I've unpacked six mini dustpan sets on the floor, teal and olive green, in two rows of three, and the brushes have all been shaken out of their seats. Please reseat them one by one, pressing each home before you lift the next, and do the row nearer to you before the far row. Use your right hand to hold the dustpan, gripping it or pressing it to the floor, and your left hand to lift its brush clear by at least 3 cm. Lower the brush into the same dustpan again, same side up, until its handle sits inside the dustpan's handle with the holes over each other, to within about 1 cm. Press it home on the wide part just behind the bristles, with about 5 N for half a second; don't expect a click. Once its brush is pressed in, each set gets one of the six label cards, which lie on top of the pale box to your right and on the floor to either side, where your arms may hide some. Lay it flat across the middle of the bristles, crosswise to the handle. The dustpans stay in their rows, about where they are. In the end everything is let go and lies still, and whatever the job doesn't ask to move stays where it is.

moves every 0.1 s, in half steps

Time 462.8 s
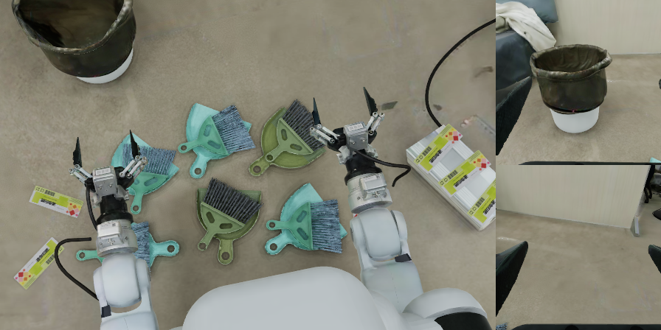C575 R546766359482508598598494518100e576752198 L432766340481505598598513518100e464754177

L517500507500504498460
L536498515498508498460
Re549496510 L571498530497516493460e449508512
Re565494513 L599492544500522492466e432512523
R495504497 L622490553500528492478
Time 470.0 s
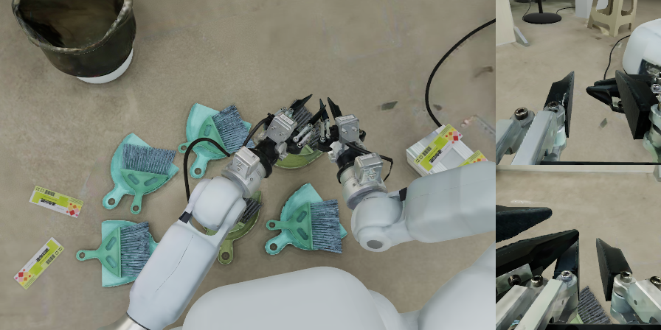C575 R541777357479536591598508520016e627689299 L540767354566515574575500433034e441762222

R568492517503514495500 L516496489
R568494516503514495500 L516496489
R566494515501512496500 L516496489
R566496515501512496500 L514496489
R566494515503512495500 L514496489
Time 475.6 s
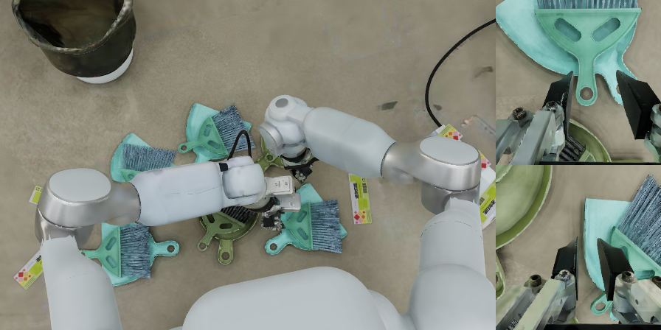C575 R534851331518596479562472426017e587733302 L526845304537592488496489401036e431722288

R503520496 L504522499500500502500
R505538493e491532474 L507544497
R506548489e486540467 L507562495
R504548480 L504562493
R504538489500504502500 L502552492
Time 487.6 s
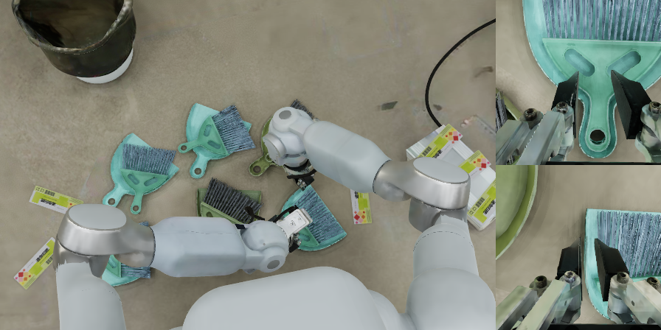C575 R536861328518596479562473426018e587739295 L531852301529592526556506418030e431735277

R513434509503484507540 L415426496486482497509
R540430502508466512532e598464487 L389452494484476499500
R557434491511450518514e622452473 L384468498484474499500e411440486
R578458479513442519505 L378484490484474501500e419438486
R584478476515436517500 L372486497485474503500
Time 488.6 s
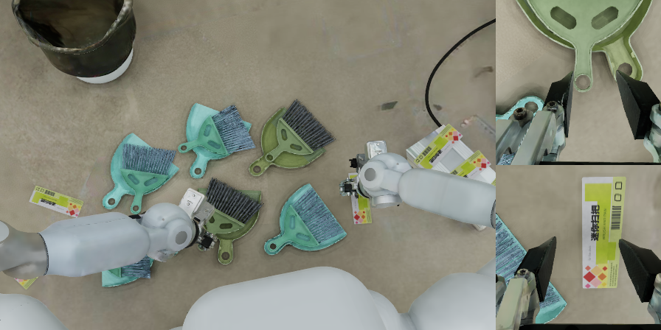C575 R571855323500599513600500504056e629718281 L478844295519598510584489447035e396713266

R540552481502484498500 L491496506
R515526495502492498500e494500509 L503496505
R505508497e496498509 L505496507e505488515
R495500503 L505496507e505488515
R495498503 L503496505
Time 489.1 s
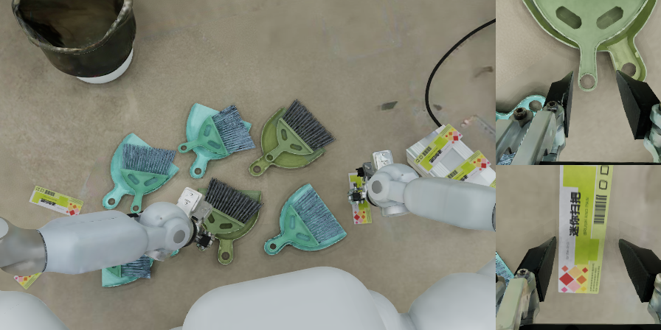C575 R576860321500599515600498509056e628718281 L478843296519598510584489447035e396711268

R495498503
R495498503
R495500503
R496500501
hold
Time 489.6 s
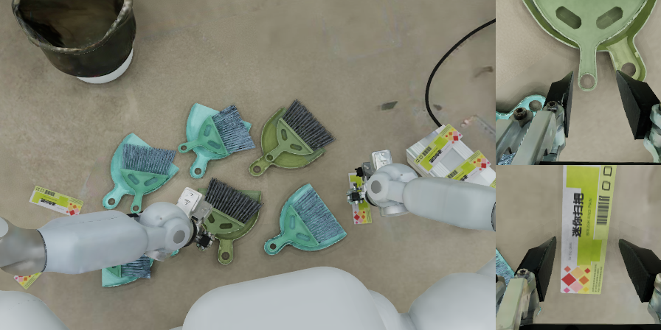C575 R575860321500599515600499509056e628719281 L478843296519598510584489447035e396711268

hold
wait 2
R500506500
R500512500
R500522500500502500500
R503528496
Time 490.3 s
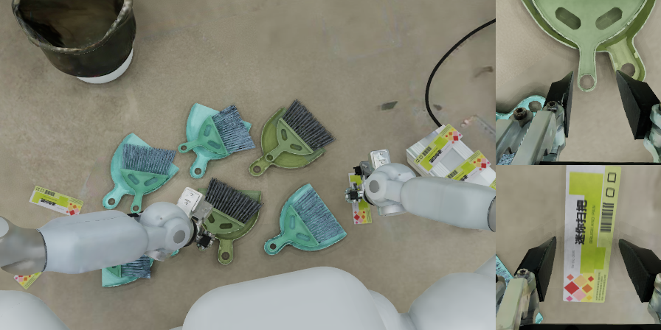C575 R574863323500599516600499508056e627720282 L478843296519598510584489447035e396711268

R504522493
R505514493
R505508493498502500495
R504506493498502500495
R504506493498500498492
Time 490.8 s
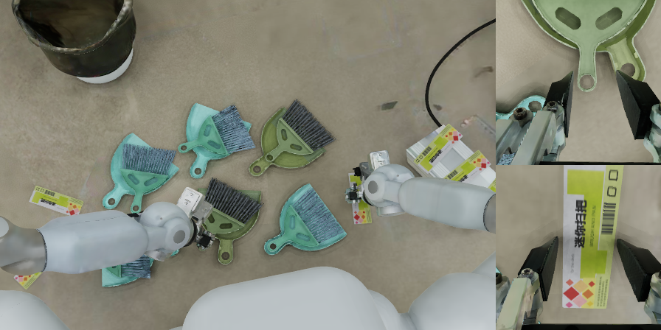C575 R574865323500599515600499508051e626721282 L478843296519598510584489447035e396711268

R504504493498500500492
R501504494498500500492
R503504495498500500492
R501504494500500500492
R501504494500500500492
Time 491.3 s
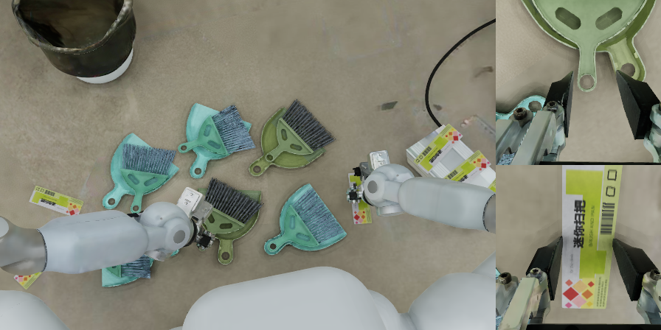C575 R574865323500599515600499508045e626721282 L478843296519598510584489447035e396711268

R501504494498500500495
R501504494498500500506
R501496494
R501488494
R493462493500496500500
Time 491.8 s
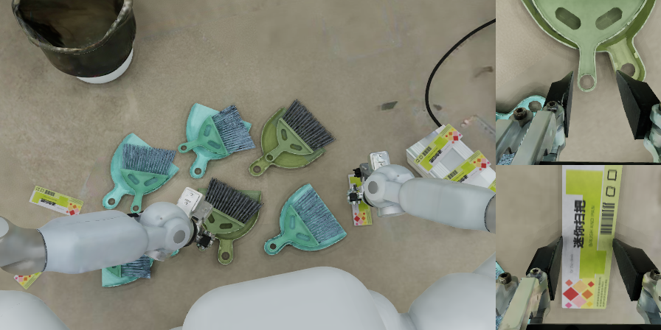C575 R575863321500599514600499508045e627720282 L478843296519598510584489447035e396711268

R485438493500492500500
R458426486500480500500
R435424479500470502500
R409450466500458502500e490484531
R402476458500450500500e471500543
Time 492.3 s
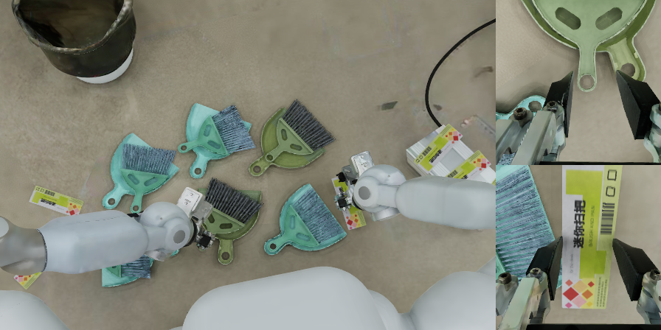C575 R561849315497599514594498533045e629715284 L478843296519598510584489447035e396711268

R403510456500452502500
R416530463500458502500
R451536472500474500500
R472532486500486498500e463510533
R495520493500494498500e477498526
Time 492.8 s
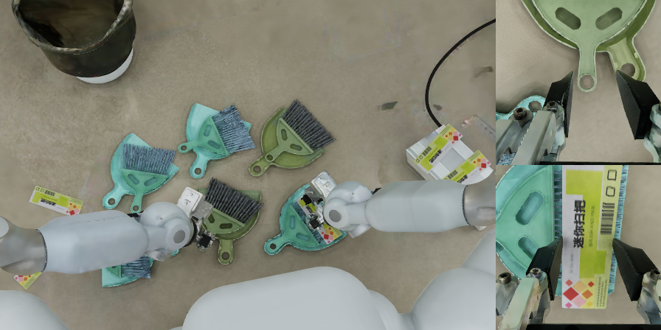C575 R546855308492599512582499557045e619720292 L478843296519598510584489447035e396711268

R499504504
R505500505
R505500503
R505500503
R505500503
R504500503
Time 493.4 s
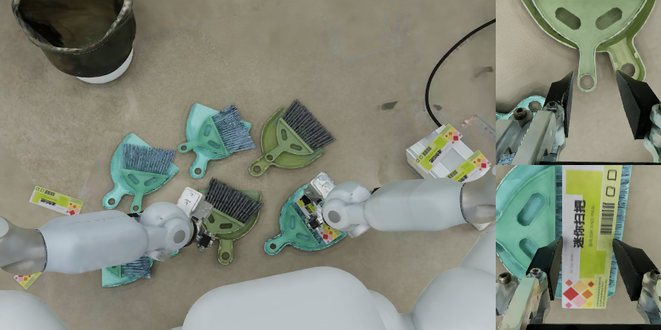C575 R546855308492599513582499557045e618720293 L478843296519598510584489447035e396711268

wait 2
R499506504
R497512504
R493520503500500498500
R492526498e474508519
R495522495e478502520
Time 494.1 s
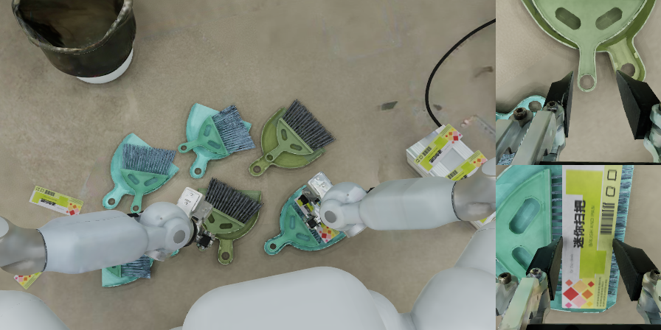C575 R546859309493599513582498557045e615721295 L478843296519598510584489447035e396711268

R500514500
R498506502498500500514
R496502497498500500511
R494500499500500500507
R494500499
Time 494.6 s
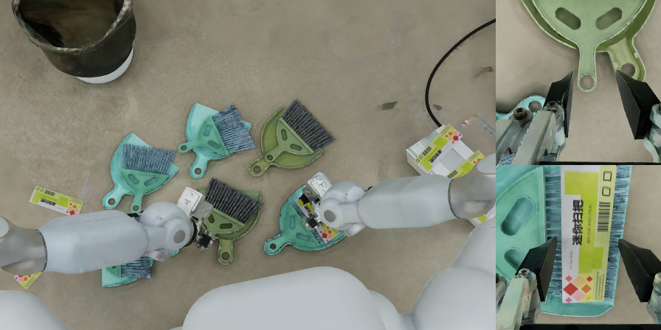C575 R546860310494599513582497557055e614721296 L478843296519598510584489447035e396711268

R493500496
R495500497
R495500497
R496500497
hold
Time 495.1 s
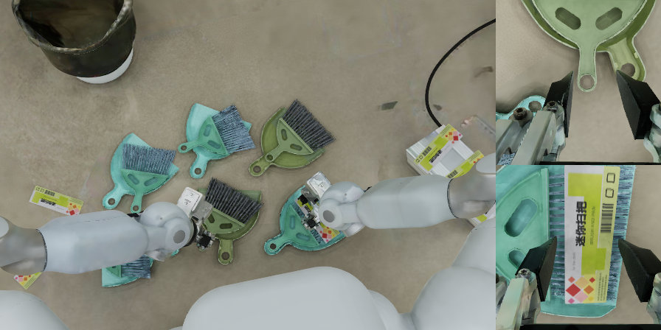C575 R546860309494599513582497557055e613721296 L478843296519598510584489447035e396711268

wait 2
R496486499498502502500
R494472501
R472446517491516504463
R448428526482528507463
R411440550476540508475e456482548
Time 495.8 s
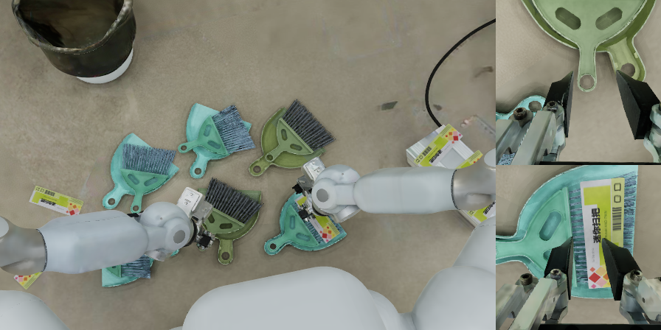C575 R537850310492600501590506542023e612719299 L478843296519598510584489447035e396711268

R391462556468552508492e422496562
R391490568467552504500
R405514569466552497500
R430522554476538495500
R460524539486526497500
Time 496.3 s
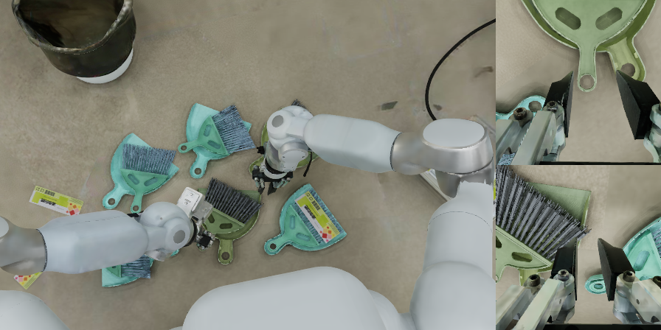C575 R511848321486596477599515499019e590723309 L478843296519598510584489447035e396711268

R490518518493514496500
R502508511
R504502503
hold
hold
R500496492500508500500
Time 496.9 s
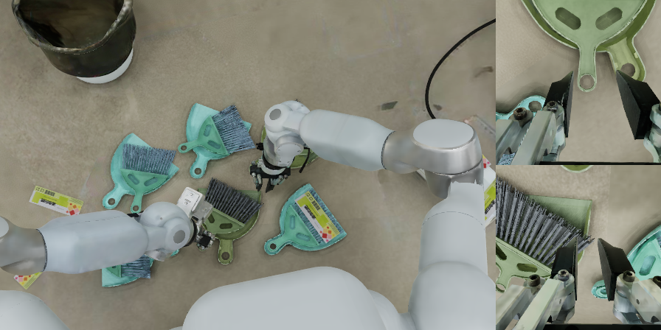C575 R510850323486596476599513494019e588725308 L478843296519598510584489447035e396711268

R498492481500516500500
R496490456500532500500
R492488437500548500500
R491496423498550502500e565544431
R487502422495548503500e557556417
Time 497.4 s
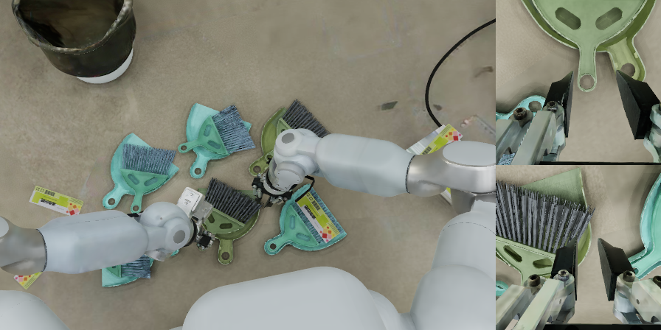C575 R509849312479596484590513458019e599729300 L478843296519598510584489447035e396711268

R488504438495538503500
R492504460498524502500
R495500485500510502500
R500500492e506514481
Re503512484
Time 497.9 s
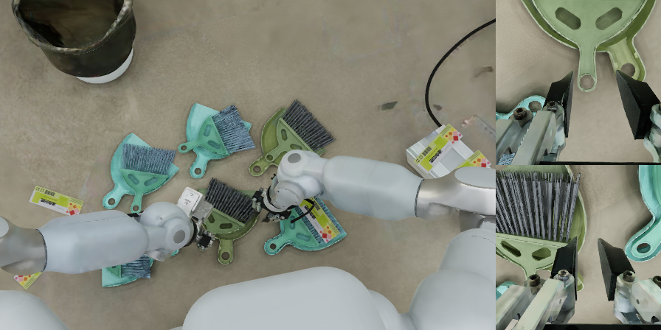C575 R507849306476596486583513445018e604735291 L478843296519598510584489447035e397711268

hold
hold
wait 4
R498510500 L500512502
R495518497500502500500 L502522502
R491536492e485532473 L502544500
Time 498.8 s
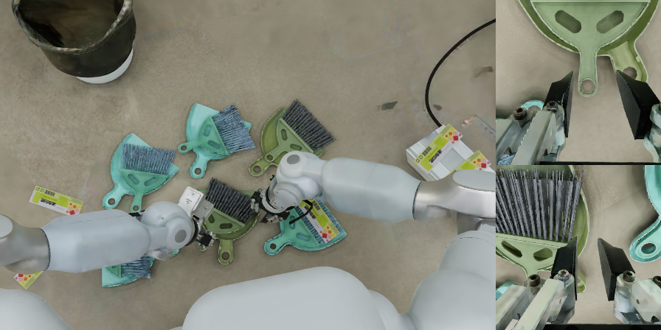C575 R506852306475596487582514445018e603737290 L478846297520597511584489447035e398713269

R490548490502504500500e480540466 L504562501e533524521
R490546488 L502560498500500500500e533522521
R496538491 L498550500
R498524498 L494534499
R501516496e491518482 L496522499
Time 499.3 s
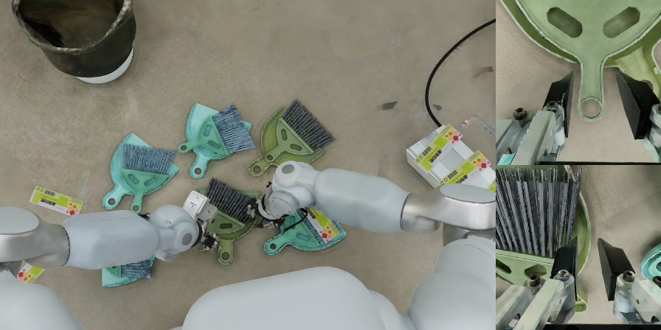C575 R504860304475596488581514444018e599742285 L480857297520597511584489447035e404718272

R500510498e495514483 L498510500
R497504495 L498504498
R500502500500500500482 L498502498498502500465
R500502500500500500482 L498502498498500500465
R500502500500500500491 L496502499500500500477
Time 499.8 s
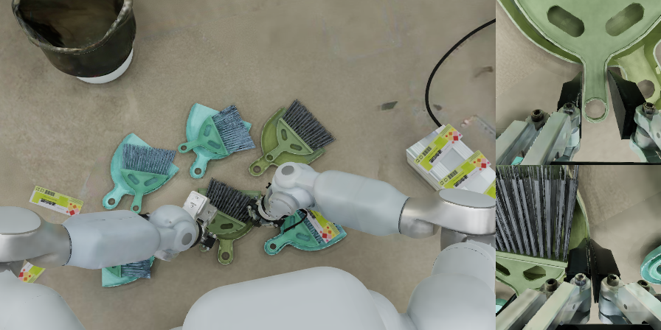C575 R504861304475596487581514444002e598744284 L480858297521597510584488446021e404718272

L498502502502500500480
L498502500500500500480
L498502498500500500480
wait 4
L498490498502500502490
L496482497504500503490
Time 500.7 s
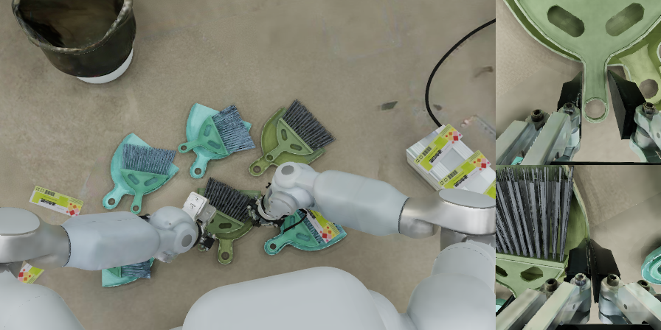C575 R504861304474596488581514444002e598744284 L479857296519597512584490446021e404718271

L507464493511486506490
L515452495516472509490
L538450473513458507490
L545452466513446507490
L545464468508458502490
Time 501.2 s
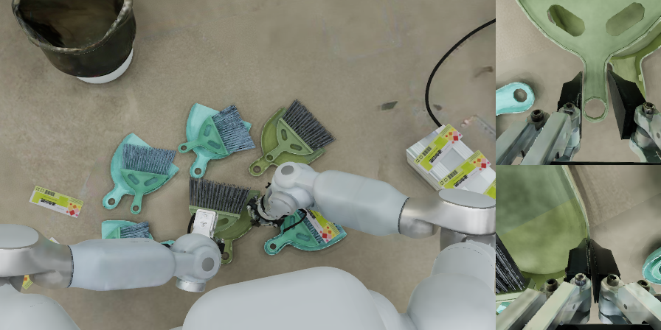C575 R504861304474596488581515444002e598744284 L481847294502596528597504478021e404724266

L541478478502472498490
L524504503498486500490e518528491
L526522515495498497490e521522498
L515538527492498498490
L516544532490498498490
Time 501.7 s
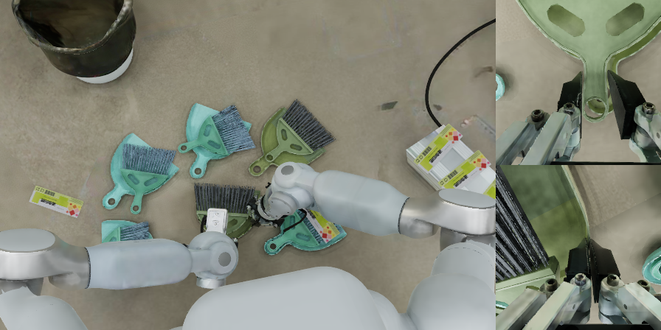C575 R504861304474596488581515444002e598744284 L487851294500597523599503487021e409730266

L513534529492498498490
L508524522496500501490
L506512511
L505502505
L504498503
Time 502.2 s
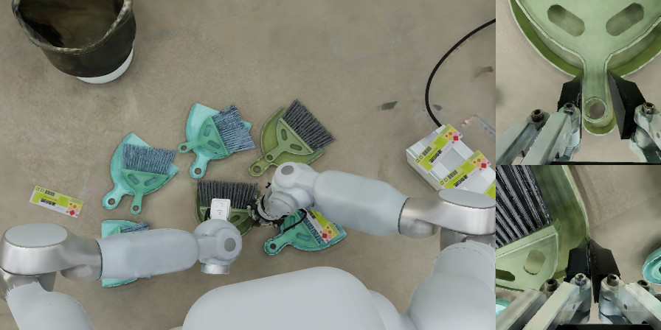C575 R504861304474596488581515444002e598744284 L488856297500598520599503487021e413732268

L505498503
L505498503
L505498503
L504498503
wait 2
L501500496
L502502492498498500490
L501506484494498499490
L503508476494498501490
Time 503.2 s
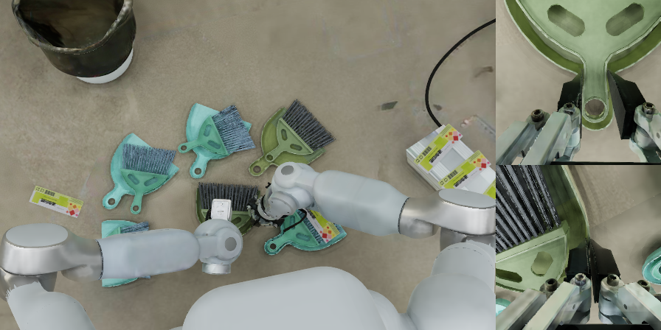C575 R504861304474596488581515444002e598744284 L489856295500598518599502488021e413732268

L502512478494500501506
L504514480
L498512489498498502500
L500510492
L500506498500500500514
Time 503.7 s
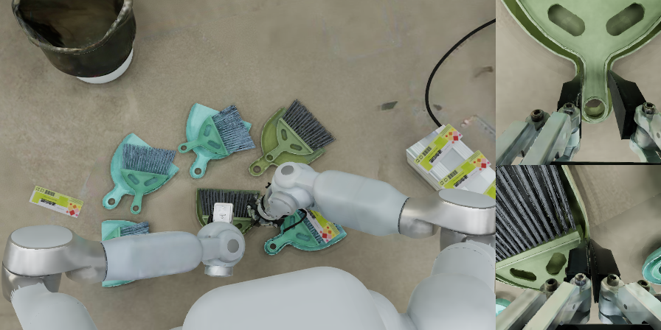C575 R504861304474596488581515444002e598744284 L490858292500599515599502488022e414734267

hold
L498500498500500500496
L496500497500500500490
L496502497500500500492
L498502498
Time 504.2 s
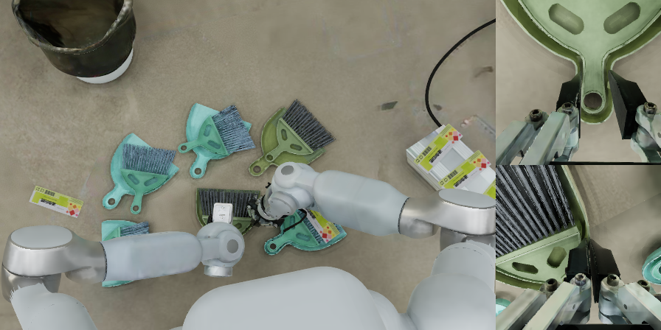C575 R504861304474596488581515444002e598744284 L490859292500599515599502488022e414734267

hold
hold
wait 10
L500496508500500500478
L499494516500500500478
L500496543500500500489
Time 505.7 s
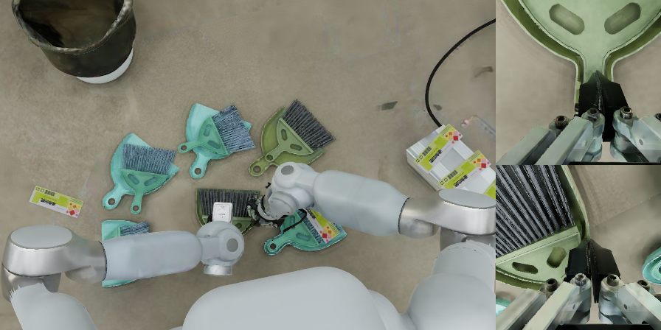C575 R504861304474596488581515444002e598744284 L489859293500599514599502488000e415733268

L503498568
L502506574
L499516565
L498516540e516510501
L497510524e507510495
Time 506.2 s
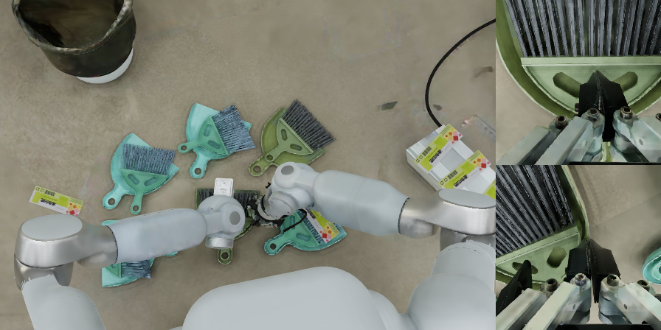C575 R504861304474596488581515444002e598744284 L490861307500599515599502488000e419734271

L501506504
hold
hold
hold
L502502500
L502504500
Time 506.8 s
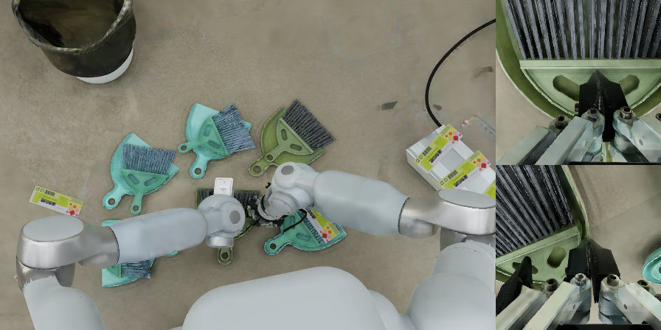C575 R504861304474596488581515444002e598744284 L490862307500599515599502488000e419734271

L500504498
L500504498
L500506500
L500506500
L500506498
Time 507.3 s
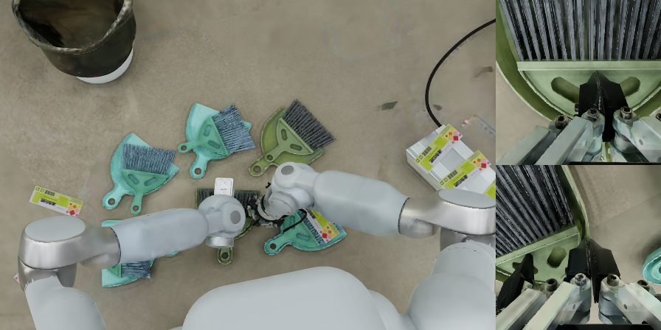C575 R504861304474596488581515444002e598744284 L490863307500599515599502488000e420735271

L500506498
L500500500
L500500500
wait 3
L500504500
L500504500
L498502498
L498502498
L498502498
L498502498
L498502498
L498502498
L498502498
L498502498
L498502498
L498502498
L498502498
R500500500500500500514 L496490497
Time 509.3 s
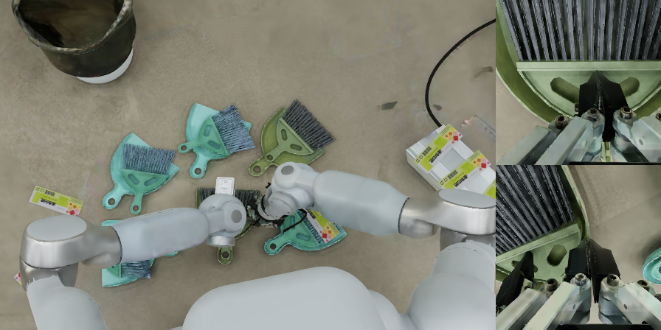C575 R504861304474596488581514444003e598744283 L491863308500599515599502488000e419734271

R500500500500500500511 L496478497
R502488502500500500508 L476450495500510500536
R501474506 L460430494500520500536
R519452516502502500540e532488492 L423428489500534502528
R535432527504502499540e547478491 L404432479500546502509
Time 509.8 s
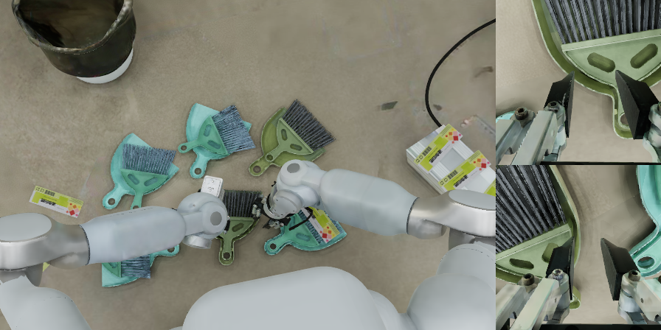C575 R509856305477597488581512443033e603742283 L479850304502599514595502469035e407724270

R564428539507504495532 L381454474499552504500
R585430543508504491514 L378470470497556504500
R604438553510504490505 L366484465497556504500
R605444557512504490500 L364492467497558504500
R612454555511506488500 L360496464497558504500e463406493
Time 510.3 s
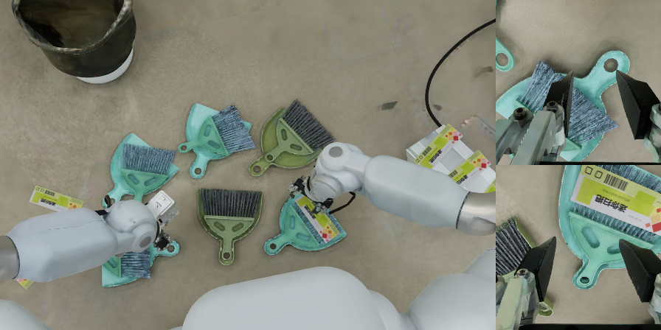C575 R537843315488599495580507440056e620729280 L449845295508599509565502424035e389702263

R613456557511506486500 L361498469499556504500e472410499
R615458557513504486500 L353502471501556504500
R615458557513504488500 L356506467499556504500
R615460555513506488500 L361514469499552504500
R615458559513506488500 L369518472502550502500
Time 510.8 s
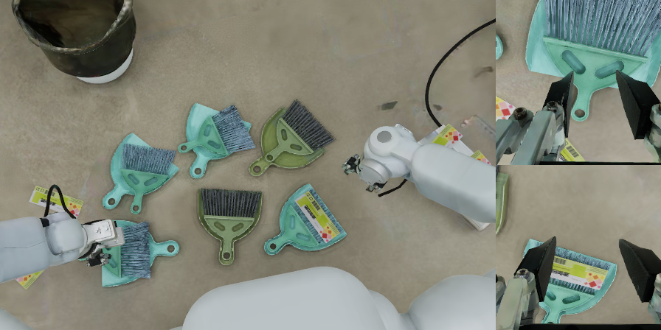C575 R570835328502600504577501436056e633715276 L416847286512599505516503401035e384687261

R615458557513504488500 L400516478502536502500e488494479
R617458560514504489500 L430512484500520502500e491502482
R619466558513506488500 L473508495500508500500
R621470559513506486500 L488504498
R617486558513506486500
